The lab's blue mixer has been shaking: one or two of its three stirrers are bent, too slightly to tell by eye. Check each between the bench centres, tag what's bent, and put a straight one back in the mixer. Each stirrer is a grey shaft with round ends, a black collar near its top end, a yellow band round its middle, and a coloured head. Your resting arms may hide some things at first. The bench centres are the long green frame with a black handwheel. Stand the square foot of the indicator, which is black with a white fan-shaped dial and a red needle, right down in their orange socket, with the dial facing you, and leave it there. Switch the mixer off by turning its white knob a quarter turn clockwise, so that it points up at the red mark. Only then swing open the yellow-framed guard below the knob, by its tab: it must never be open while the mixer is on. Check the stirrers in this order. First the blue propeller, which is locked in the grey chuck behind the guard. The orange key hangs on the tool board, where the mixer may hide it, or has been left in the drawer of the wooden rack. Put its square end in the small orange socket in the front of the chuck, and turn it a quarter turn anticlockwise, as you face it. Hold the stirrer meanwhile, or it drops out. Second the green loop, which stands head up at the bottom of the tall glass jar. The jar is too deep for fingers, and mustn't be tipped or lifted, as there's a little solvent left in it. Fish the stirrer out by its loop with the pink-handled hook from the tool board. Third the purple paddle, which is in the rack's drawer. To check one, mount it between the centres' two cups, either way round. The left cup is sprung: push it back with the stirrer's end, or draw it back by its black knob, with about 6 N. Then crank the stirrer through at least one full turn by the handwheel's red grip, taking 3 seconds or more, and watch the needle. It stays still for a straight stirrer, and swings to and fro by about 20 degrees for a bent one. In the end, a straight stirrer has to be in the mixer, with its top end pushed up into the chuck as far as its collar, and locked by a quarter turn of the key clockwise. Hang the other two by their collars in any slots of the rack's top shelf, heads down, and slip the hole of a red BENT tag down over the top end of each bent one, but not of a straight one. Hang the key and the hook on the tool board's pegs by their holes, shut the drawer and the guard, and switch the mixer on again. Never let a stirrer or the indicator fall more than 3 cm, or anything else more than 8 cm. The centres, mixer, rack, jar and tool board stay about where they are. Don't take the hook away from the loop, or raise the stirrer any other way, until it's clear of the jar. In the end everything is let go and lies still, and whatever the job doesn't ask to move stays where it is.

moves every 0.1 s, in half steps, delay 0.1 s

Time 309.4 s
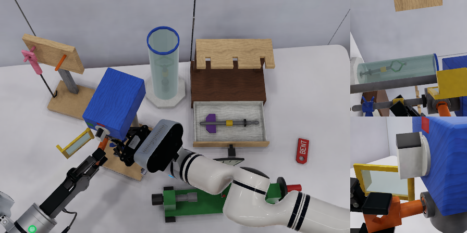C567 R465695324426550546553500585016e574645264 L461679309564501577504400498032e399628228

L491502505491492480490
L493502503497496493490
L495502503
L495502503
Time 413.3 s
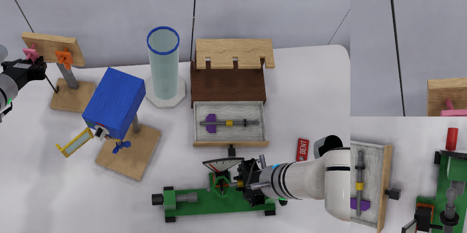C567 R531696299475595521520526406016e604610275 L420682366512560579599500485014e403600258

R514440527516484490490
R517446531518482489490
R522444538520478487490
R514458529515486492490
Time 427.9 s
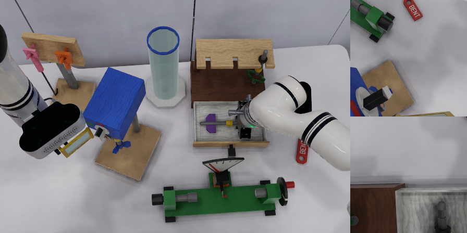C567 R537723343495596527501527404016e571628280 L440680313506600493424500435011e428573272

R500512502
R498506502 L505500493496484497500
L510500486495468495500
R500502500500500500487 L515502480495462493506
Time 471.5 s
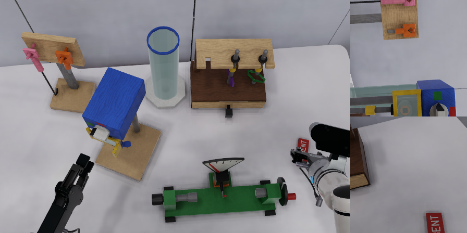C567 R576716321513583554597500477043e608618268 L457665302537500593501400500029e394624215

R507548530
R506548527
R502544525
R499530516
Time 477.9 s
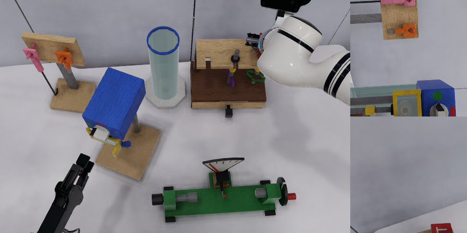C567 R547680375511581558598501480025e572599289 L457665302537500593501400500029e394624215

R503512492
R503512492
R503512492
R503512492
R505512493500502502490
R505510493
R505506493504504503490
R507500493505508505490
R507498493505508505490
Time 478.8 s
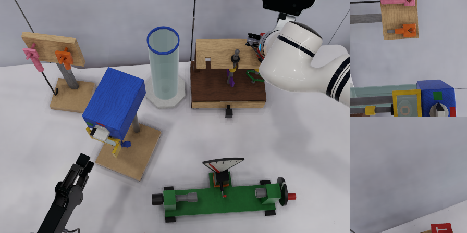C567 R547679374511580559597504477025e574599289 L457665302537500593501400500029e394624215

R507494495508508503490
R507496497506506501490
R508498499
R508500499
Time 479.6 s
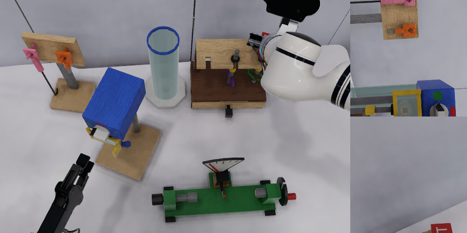C567 R548678374512577562596507473025e576598289 L457665302537500593501400500029e394624215

R506502499
R506502499
R504500501
hold
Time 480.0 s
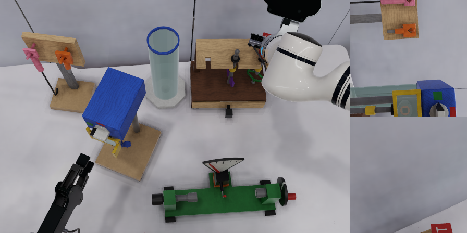C567 R548678373512577562596507473025e576598289 L457665302537500593501400500029e394624215

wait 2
R500502500
hold
R500504500
R500506500
R500508500
R500512498
R500512498
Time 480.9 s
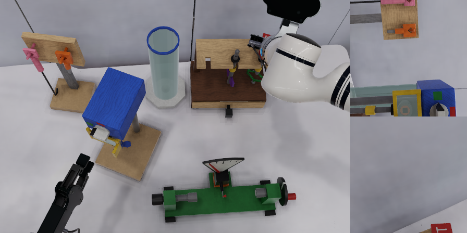C567 R548679373512577562596507473025e576599289 L457665302537500593501400500029e394624215

R498512500
R498510500
R500508500
R500506500
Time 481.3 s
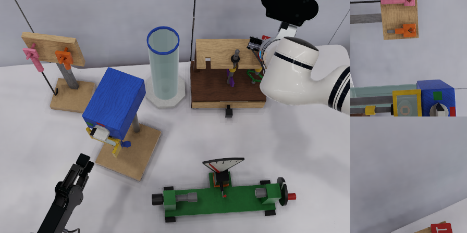C567 R548681373512577562596507472025e576600289 L457665302537500593501400500029e394624215

hold
hold
hold
hold
R500500500500500502515
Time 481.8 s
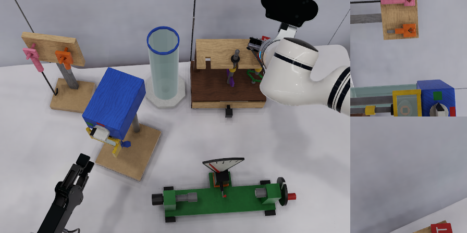C567 R548682373512577562596507472025e576600289 L457665302537500593501400500029e394624215

R500500500500500502515
R500500500500500500512
hold
hold
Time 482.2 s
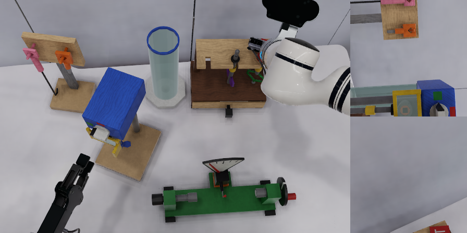C567 R549682373512578562596507472039e576600289 L457665302537500593501400500029e394624215

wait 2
R499490492
R496482485
R496464475
R495448467
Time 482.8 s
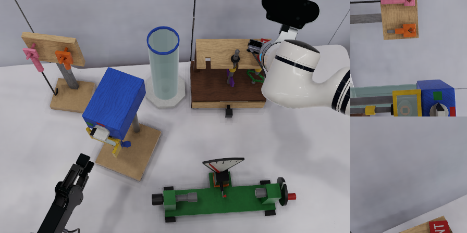C567 R548680370512578562596507472039e577598289 L457665302537500593501400500029e394624215

R496454475
R501468484
R501484492
R500492498
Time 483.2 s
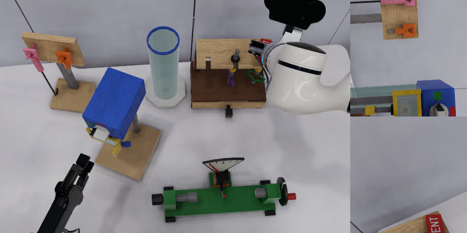C567 R547673366512578562596507473039e580593288 L457665302537500593501400500029e394624215

hold
hold
hold
hold
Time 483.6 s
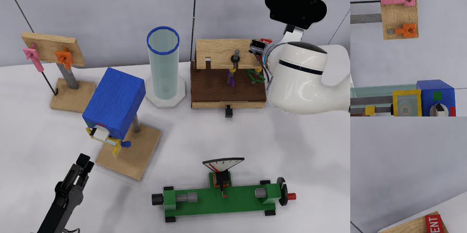C567 R547672365512578562596507473039e580593288 L457665302537500593501400500029e394624215

hold
hold
hold
hold
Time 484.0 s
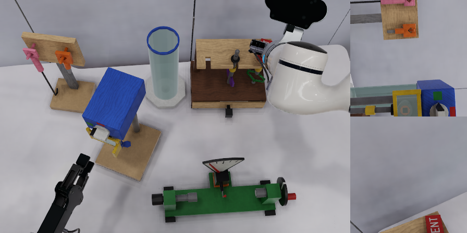C567 R547672365512578562596507472039e580593288 L457665302537500593501400500029e394624215

hold
hold
hold
hold
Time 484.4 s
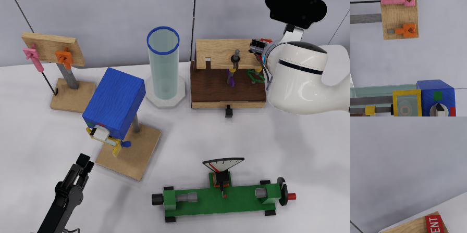C567 R547672365512578562596507472039e580593288 L457665302537500593501400500029e394624215

done
